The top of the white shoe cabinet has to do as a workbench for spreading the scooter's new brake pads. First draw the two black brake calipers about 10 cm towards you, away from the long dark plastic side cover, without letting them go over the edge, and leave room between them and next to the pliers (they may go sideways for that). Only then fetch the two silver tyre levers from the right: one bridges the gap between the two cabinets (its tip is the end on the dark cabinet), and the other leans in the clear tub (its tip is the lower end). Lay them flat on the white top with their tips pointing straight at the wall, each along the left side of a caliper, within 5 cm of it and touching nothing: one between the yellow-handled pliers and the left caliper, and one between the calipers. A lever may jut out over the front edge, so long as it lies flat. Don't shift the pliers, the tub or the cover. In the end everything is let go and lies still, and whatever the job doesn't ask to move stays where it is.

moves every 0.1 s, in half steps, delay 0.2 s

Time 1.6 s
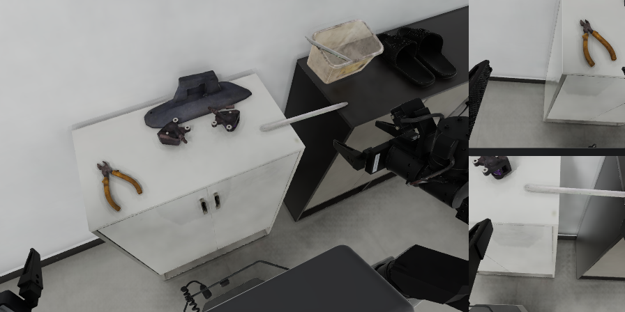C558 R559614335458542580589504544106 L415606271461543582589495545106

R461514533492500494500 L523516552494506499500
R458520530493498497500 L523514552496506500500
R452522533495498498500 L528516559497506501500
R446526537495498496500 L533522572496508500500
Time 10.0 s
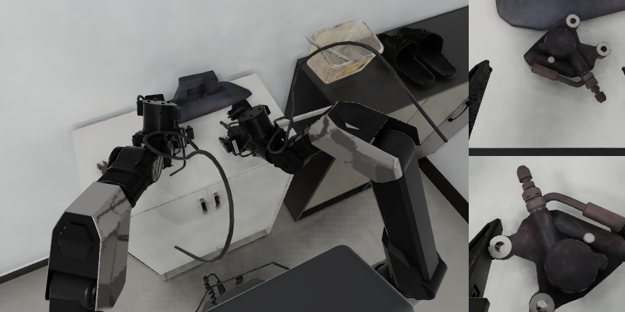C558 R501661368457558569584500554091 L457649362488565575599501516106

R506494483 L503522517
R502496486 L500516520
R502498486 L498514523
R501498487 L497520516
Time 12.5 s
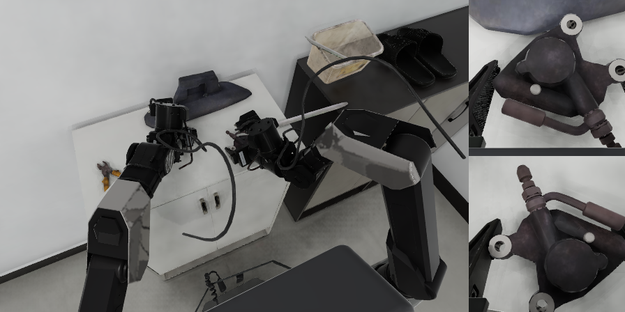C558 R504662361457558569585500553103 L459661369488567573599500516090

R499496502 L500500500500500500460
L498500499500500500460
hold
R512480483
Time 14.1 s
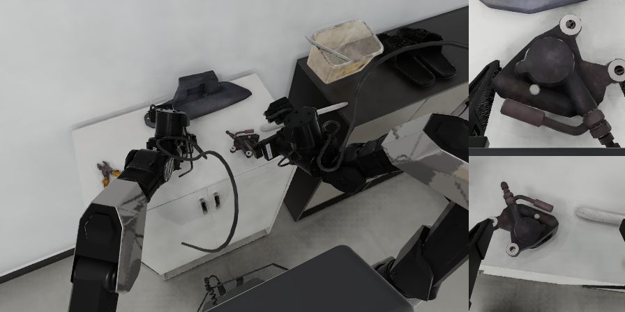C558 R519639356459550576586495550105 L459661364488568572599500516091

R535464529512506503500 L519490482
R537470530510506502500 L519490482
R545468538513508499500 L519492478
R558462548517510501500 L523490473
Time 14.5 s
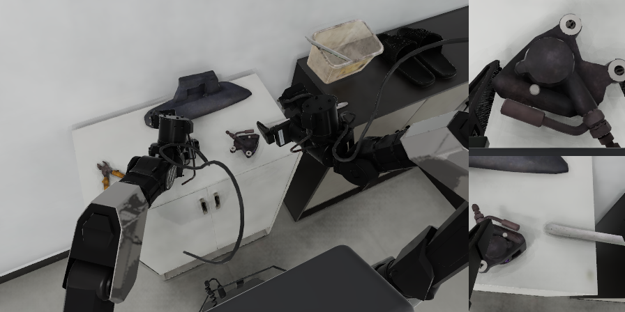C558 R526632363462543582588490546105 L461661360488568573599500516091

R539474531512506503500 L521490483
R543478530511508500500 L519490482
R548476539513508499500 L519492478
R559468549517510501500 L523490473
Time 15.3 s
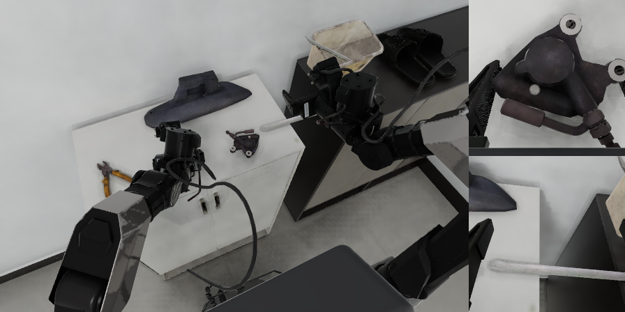C558 R542621377469527591592484536105 L465661352488568572599500516091

R539480535511506500500 L517492486
R533484530509506500500 L516494489
R530486526509504500500 L514496493
R528486526507504499500 L514496493
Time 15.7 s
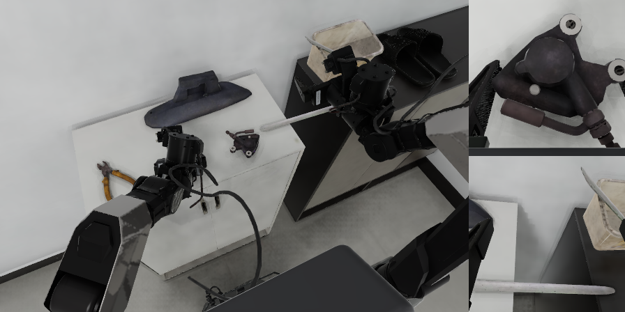C558 R549616383472519594593481531105 L466661349488568572599500516091

R526490520504504500500 L514498493
R520490518504504500500 L514498493
R518494514504504500500 L511498494
R514494513 L511498494
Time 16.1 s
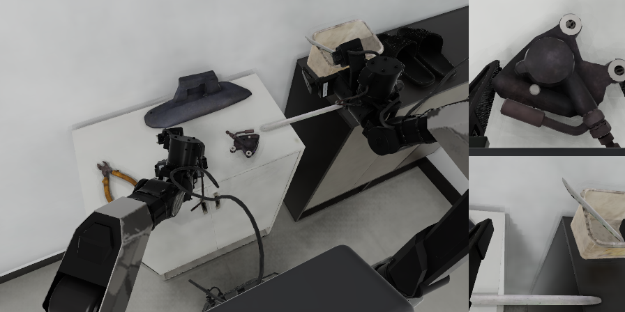C558 R553614387475515596594480528105 L466661348488567573599500516091

R512496512504502500500 L511498496
R512494512 L513500495
R513496510503502499500 L511500494
R510498507 L513500495
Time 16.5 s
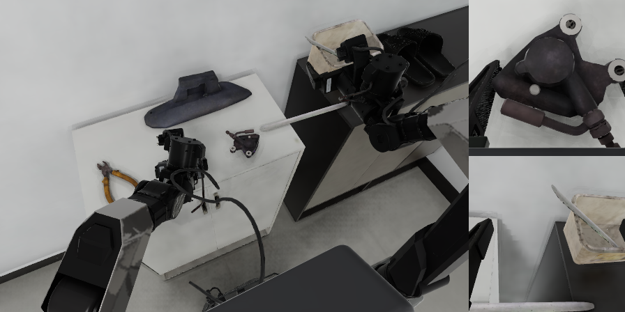C558 R556612389476512596594479526105 L467661347488567573599500516091

R505500504 L511500496
L510500498
L510500498
L510500498
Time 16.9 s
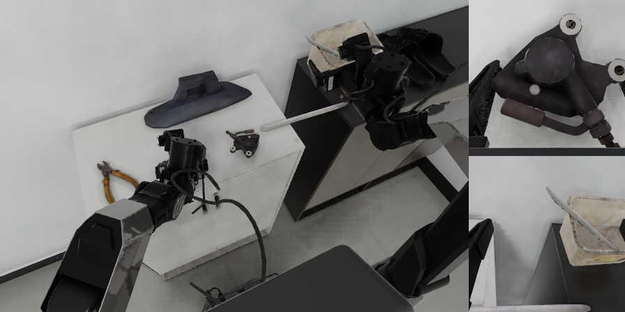C558 R557612390477511597594479525105 L467661347488567573599500516091

L509500500
L507500499
hold
hold
hold
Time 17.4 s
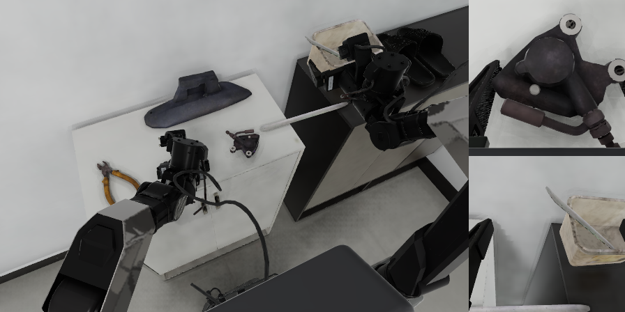C558 R557612390477512597594479525105 L468661346488567573599500516091

hold
R502500501502500501460 L499500502500500500517
R502500501502500501460 L499500502500500500517
R501502498500500500460 L500500500500500500515
R501504498498500499476
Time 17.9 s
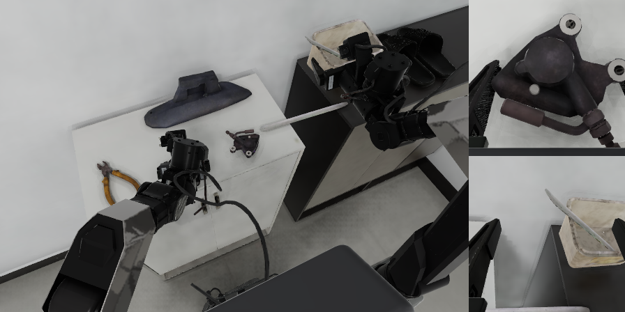C558 R557611390477510597595479525083 L468661346488567573599500516098

R501502498498500499489
hold
hold
hold
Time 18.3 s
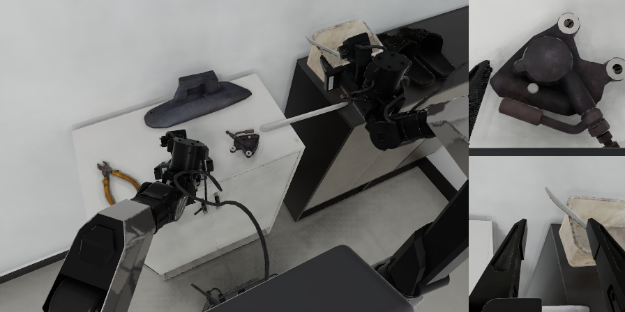C558 R557612390477511597594479525051 L468661346488567573599500516106

hold
R497502507502500495500 L501478478
R496506514503498488500 L505456459
R497506512501498492500 L508460468
R496508514500500489500 L507458466
R496508518502500486500 L500462452
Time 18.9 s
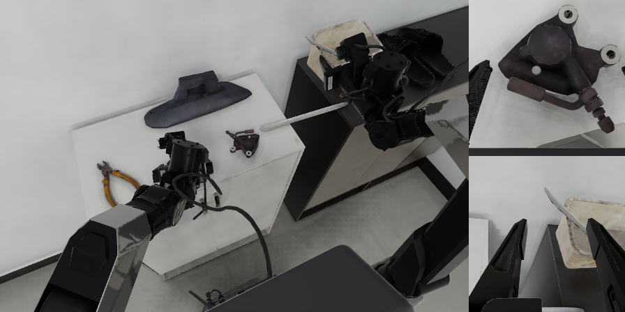C558 R557612391477511597593474525051 L469656342489567574599499516106

R494510519502498486500 L503452444500502500500
R494514519502498486500 L490450445508502501500
R495514520503500484500 L472462441510502502500
R495514520502500486500 L463472440507502503500
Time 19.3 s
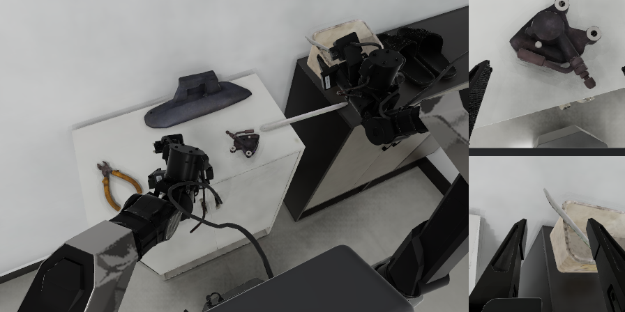C558 R556614394477512597589463526051 L469647333489565575599499515106

R495512520502500486500 L455476445510502502500
R495510522502500486500 L445478447513502501500
R495512520502500486500 L440486447513502501500
R495512520503500484500 L443484446513502501500
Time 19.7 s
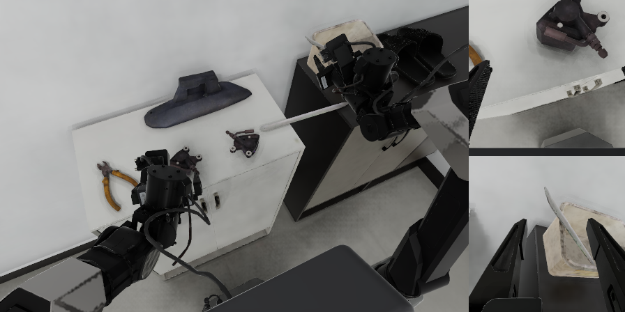C558 R555615398477512597584453526051 L462642322490559580599499513106

R495514520501500483500 L441484445512502503500
R495512520502500486500 L443484446512500503500
R495512520502500486500 L443484446513500501500
R495514520502500486500 L443484446513502501500
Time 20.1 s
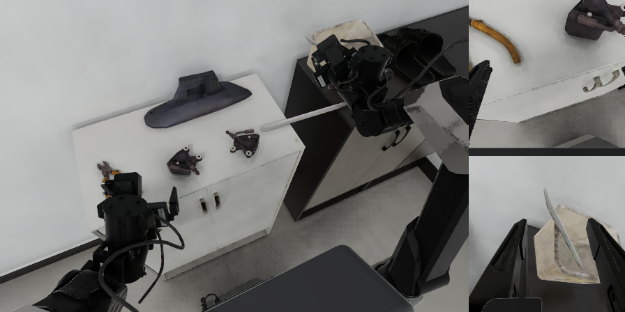C558 R554617401477513597579444526051 L453639314491553585599499511106

R494512519502500486500 L440484447513500501500
R494512519502500486500 L440484447513500501500
R495512520503500484500 L441484445512500503500
R495514520501500483500 L443482446512500503500
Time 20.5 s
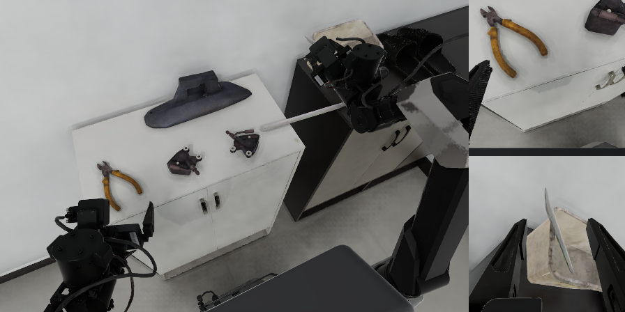C558 R553619404478513597572435525051 L442635303493544590600499508106

R494514519500500485500 L443482446514500502500
R494512519502500486500 L440482447514500502500
R494512519502500486500 L444486449512498503500
R496510514501500492500 L460490467508496501500
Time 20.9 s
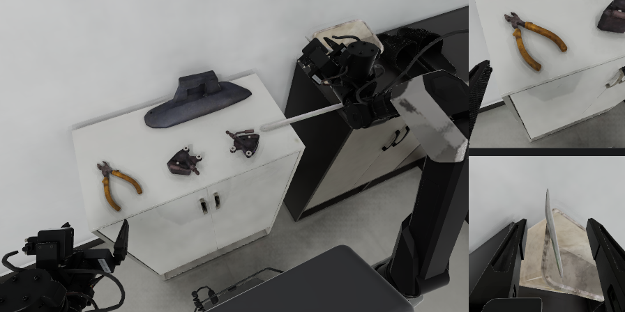C558 R553620408479514597563426524051 L432631293496535593600499505106

R497508512501500494500 L468492473506498501500
R498506510501500492500 L472492474505500502500
R496504509501500494500 L468492473505496502500
R497506507500500496500 L475492478505498502500
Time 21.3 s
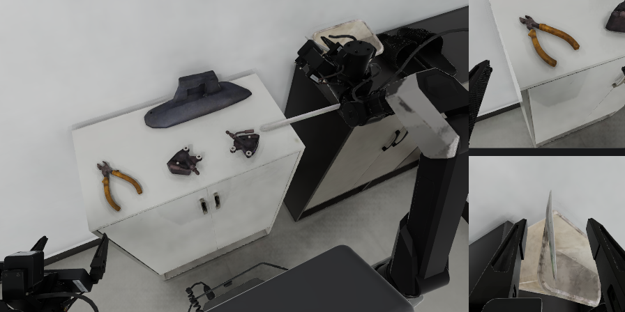C558 R552622410480514597558422523051 L426630287496531595600499505106

R497506507500500496500 L480496482
R499504506500500496500 L482496486504498502500
R498504505502502496500 L484496486
R498504505502502496500 L486498487
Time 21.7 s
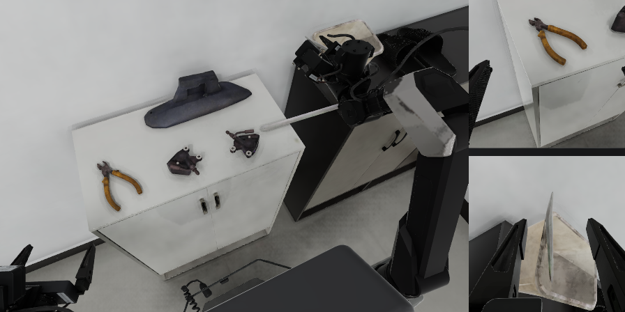C558 R552622411480514597556421523051 L423628284495528596600500505106

R498504505 L486496487504500502500
R496502505501500498500 L488498488
L490500493
L495500498
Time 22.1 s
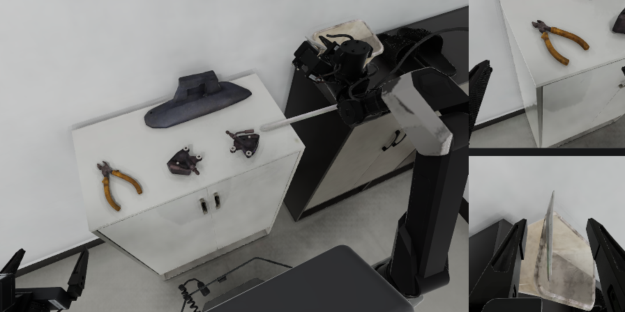C558 R552623412481514597554419523051 L421628282496526596600500504106

hold
hold
hold
hold
hold
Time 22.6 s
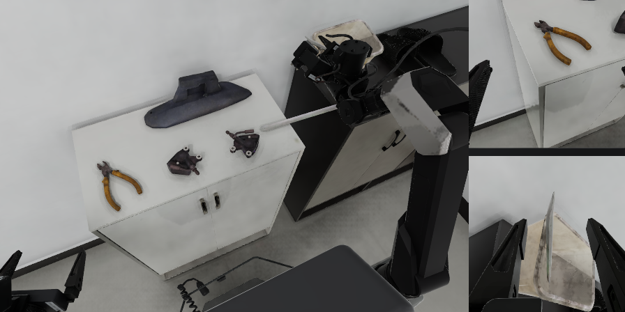C558 R552623412481514597554419523051 L420627282495526597600500505106

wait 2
R505510518
R511520538
R516532553
R520538553496502498500
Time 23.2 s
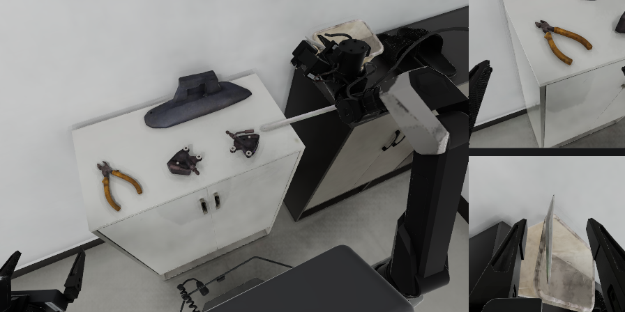C558 R551623415480513597554419522051 L420627282495526597600500505106

R519538546
R512526527
R511520525
R509516524
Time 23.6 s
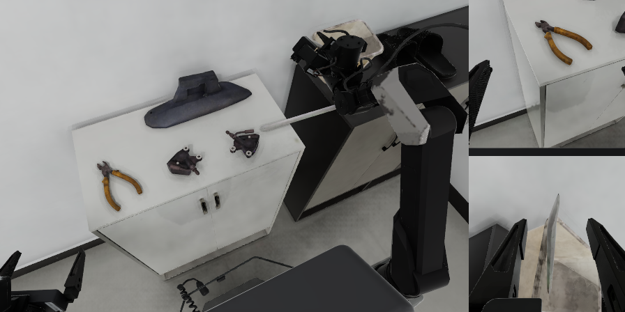C558 R554628422481514597554419522051 L420627282495526597600500505106

R512514523
R510516517
R508514517
R508512517
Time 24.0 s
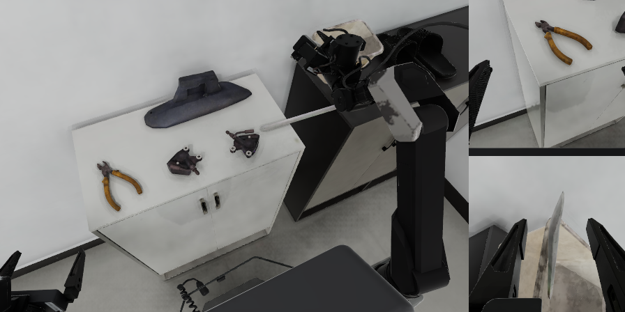C558 R555630426481514597554419522051 L420627282495526597600500505106

R509512515
R509514515
R507510510
R506508505
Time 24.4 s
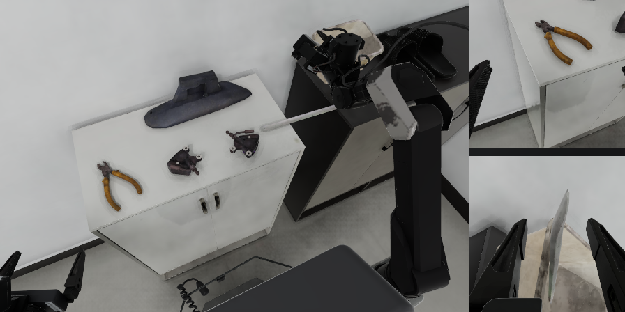C558 R555631429481514597554419522051 L420627282495526597600500505106

R505504502
R505502502
R504502502
R504502500
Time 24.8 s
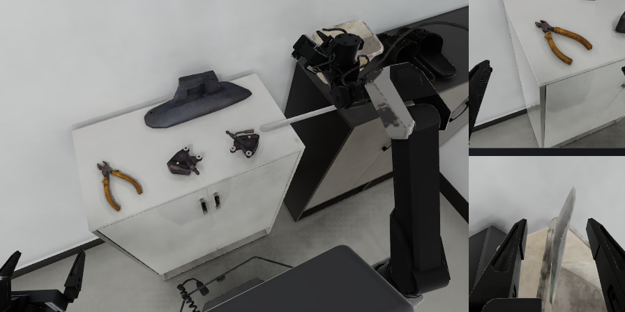C558 R556632430482514597554419522051 L420627282495526597600500505106

hold
hold
hold
hold
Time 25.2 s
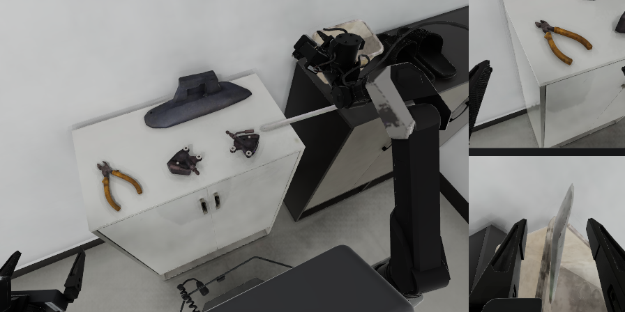C558 R556632430481514597554419522051 L420627282495526597600500505106

hold
R500500500500502500460
R500500500500502500460
R498500499500500500462
R498500499500500500481
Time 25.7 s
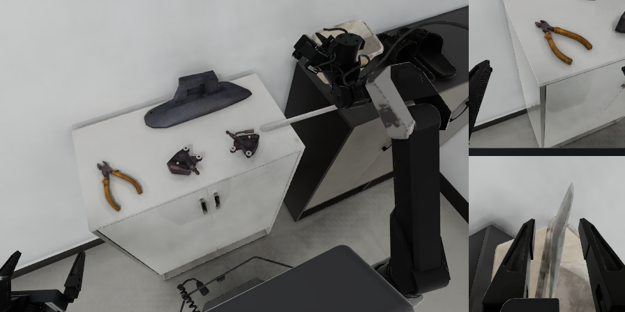C558 R556632430481514597554419522028 L420627282495526597600500505106

R500500500500500500491
R500500500500500500491
R500500500500500500491
R496480498501500498491
R491462496502500495491
R471454482506496481491
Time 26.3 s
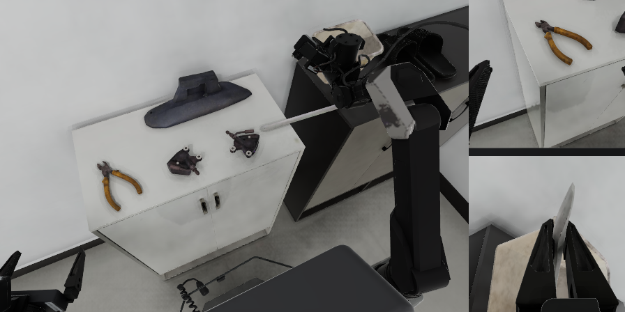C558 R556633430481515597553419523010 L420627282495526597600500505106

R448442470516490470491
R456444476516490483491
R453448472517490481491
R449452468519490471491
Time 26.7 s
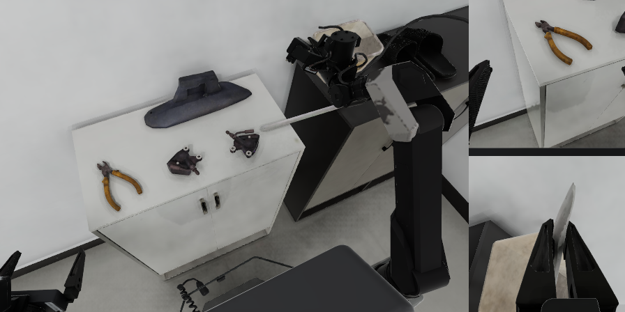C558 R549629426479516597540411523010 L420627282495526597600500505106

R437450459519488467491
R428446455520484470491
R457452470516490483491
R464460464514488489491
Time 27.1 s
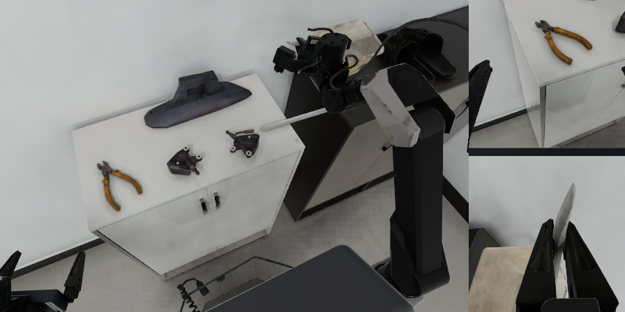C558 R542626420476514596519404518010 L420627282495526597600500505106

R459466451511482485491
R455466445511480485491
R452464437510476492491
R458466433511476496491
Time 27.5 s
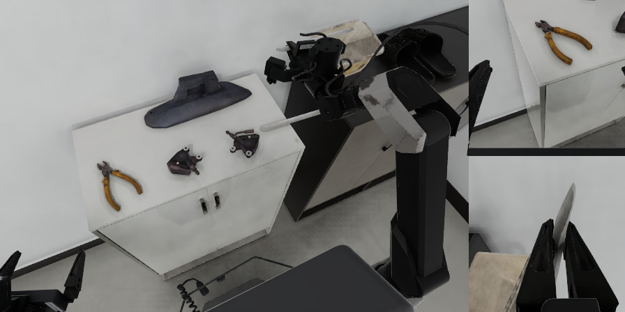C558 R533624412468513594504401515010 L420627282495526597600500505106

R462472428509474495491
R473472448508482497491
R473470448507482499491
R468472440507478499491
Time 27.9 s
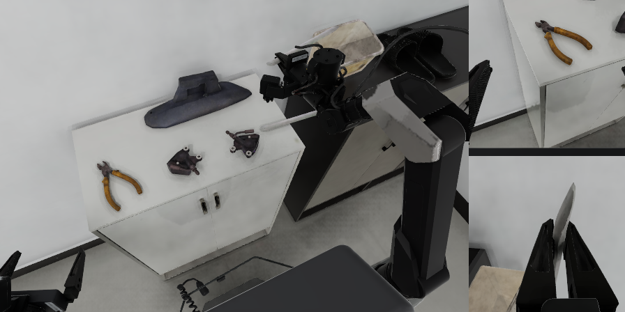C558 R526623401455514588497401514010 L420627282495526597600500505106

R462474428505474498491
R473472448507482499491
R473472448509482500491
R468476440507478499491
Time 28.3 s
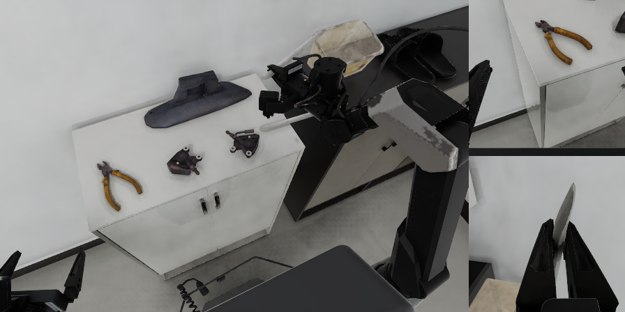C558 R520623389443516581492401514010 L420627282495526597600500505106

R460478427505472498491
R473476448506480501491
R475474449506482501491
R470478440507478499491
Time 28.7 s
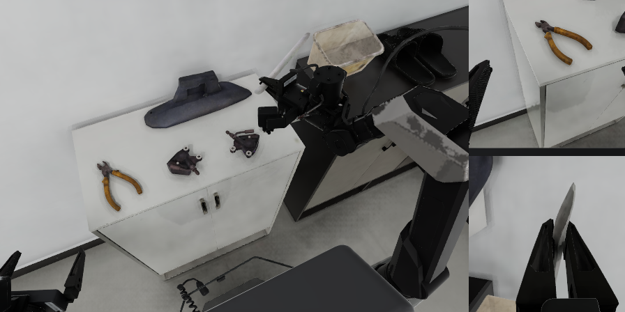C558 R515623378432517571488402513010 L420627282495526597600500505106

R460480427506472496491
R473478448505482498491
R472478450506482501491
R465480441506478501491
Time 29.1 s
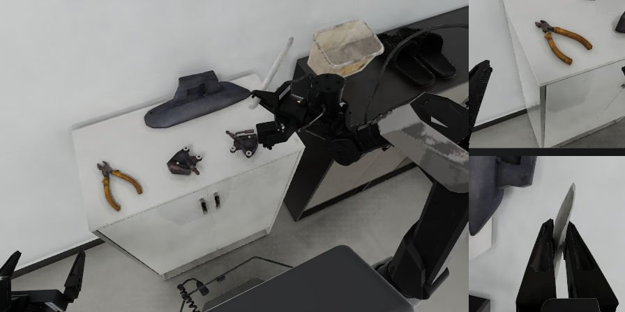C558 R509624367424520561483402511010 L420627282495526597600500505106

R458486428504472500491
R468484449506480501491
R467484452506482501491
R459488444506478501491
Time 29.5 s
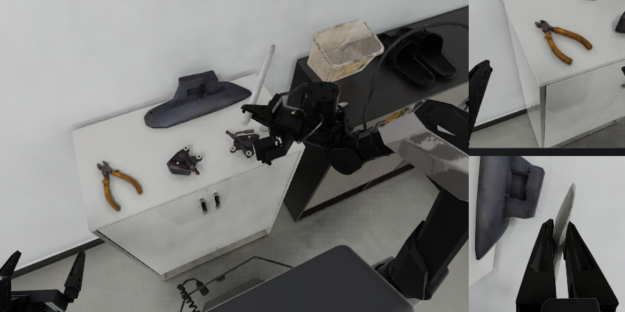C558 R504624357417522551480402508010 L420627282495526597600500505106

R450492431504472502491
R463490451504480502491
R461494454504482502491
R454498451505480502491
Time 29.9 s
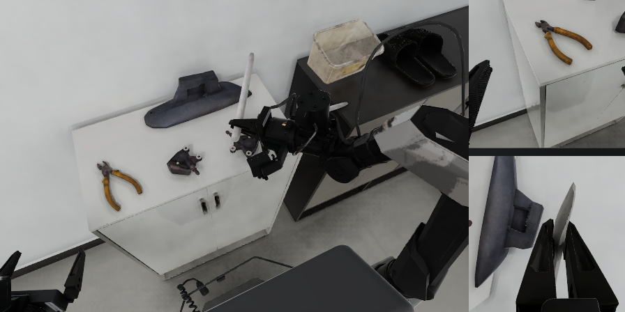C558 R497625347411523540477403505010 L420627282495526597600500505106

R444502440505474502491
R456496456505480502491
R454496462505482504491
R446498458505480504491
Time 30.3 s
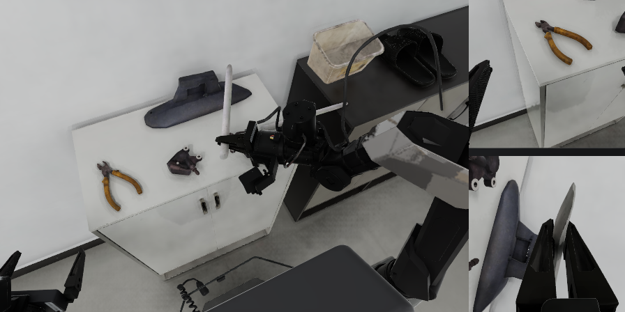C558 R489628336407525526475403502010 L420627282495526597600500505106

R438504448505476504491
R454502462503482503491
R454502462504482506491
R444502458504480506491
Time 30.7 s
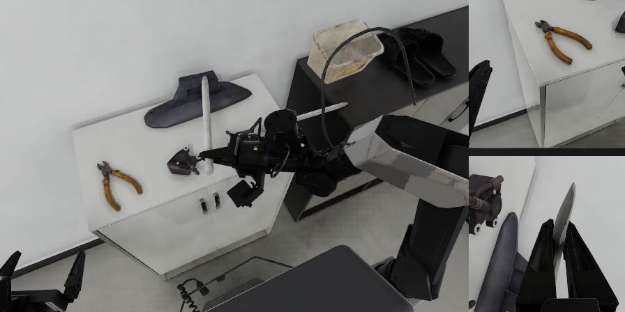C558 R480631329404525515475403499010 L420627282495526597600500505106

R436506447504476506491
R452502461503484503491
R454506462503484503491
R446506458504480506491
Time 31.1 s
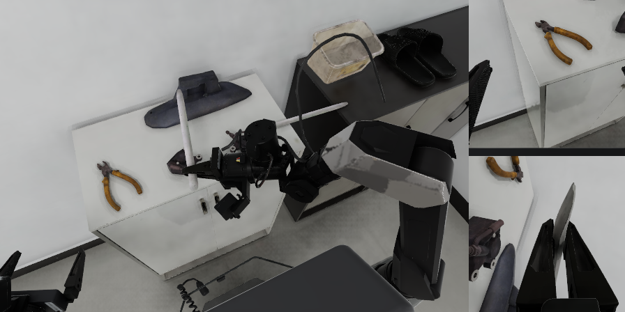C558 R471634321403524503476403497010 L420627282495526597600500505106

R438512448504476506491
R454508462505484504491
R466526474503488503491
R472542479502490505491
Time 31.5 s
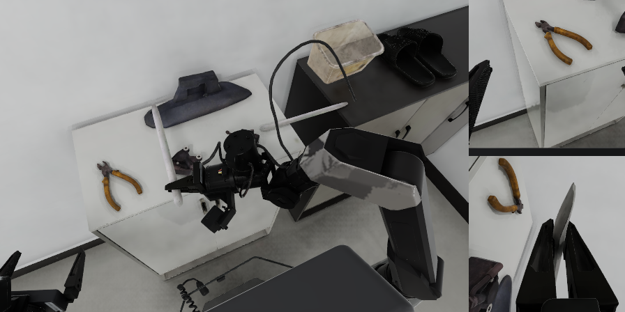C558 R463638313403524492476403493010 L420627282495526597600500505106

R472556479502490505491
R480544482503492503491
R490538489
R495530496
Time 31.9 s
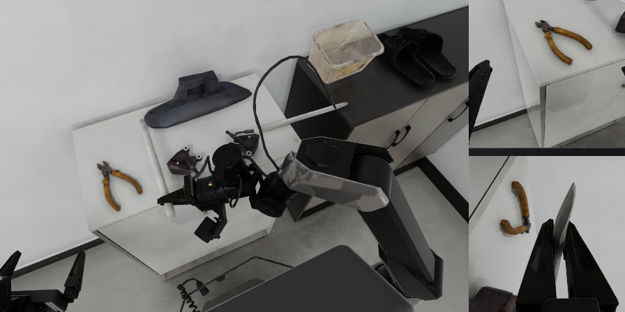C558 R459648310404524487477403493010 L420627282495526597600500505106

R496528498
R498526499
R497516501
R497508501
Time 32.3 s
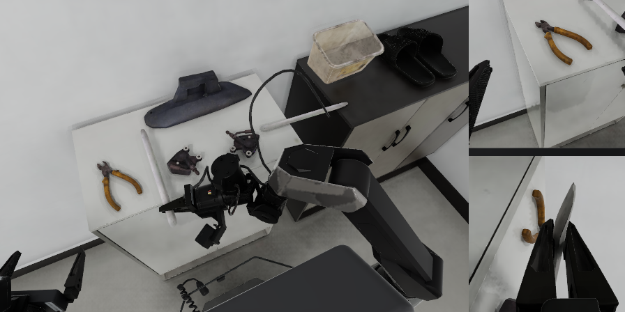C558 R458655309404524487477403492010 L420627282495526597600500505106

R496504500
R497502501
R497502501
R497502501
